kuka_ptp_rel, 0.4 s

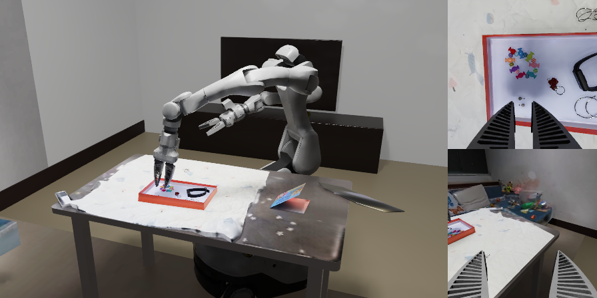R joints -144 3 8 -167 5 -25 7, 354 -244 157, 93 4 -37, 3 -100 -1, 119. L joints -34 20 135 -59 -26 -5 -55, 677 171 67, 20 -1 -98, -81 57 -17, 30. Camera 955 1754 808, -32 -88 -34, -94 34 0

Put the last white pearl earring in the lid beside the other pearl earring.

L: PTP_REL {A1 -4.73, A2 1.83, A3 -1.03, A4 0.12, A5 -3.82, A6 -3.16, A7 -10.84}
L: GRIP(60.4)
